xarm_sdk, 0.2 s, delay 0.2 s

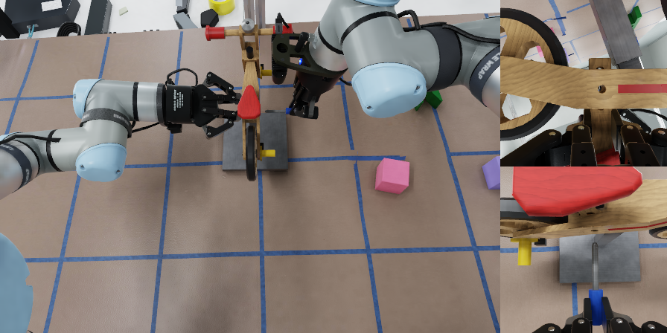R 573 -85 209, 6 25 -97, 100 -3 5, 12. L 567 13 228, 6 -97 -24, 94 -3 33, 20. Camera 179 -17 801, 41 4 -91, -2 -100 -6
right.set_servo_cartesian([573.5, -85.2, 209.0, 176.8, -14.3, 89.3])
right.set_gripper_position(120)
left.set_servo_cartesian([567.3, 12.7, 227.7, 126.2, 65.8, 37.1])
left.set_gripper_position(198)

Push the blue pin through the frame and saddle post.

right.set_servo_cartesian([574.0, -74.1, 209.6, 176.7, -14.3, 89.2])
right.set_gripper_position(0)
left.set_servo_cartesian([567.3, 12.7, 227.6, 126.2, 65.8, 37.1])
left.set_gripper_position(0)
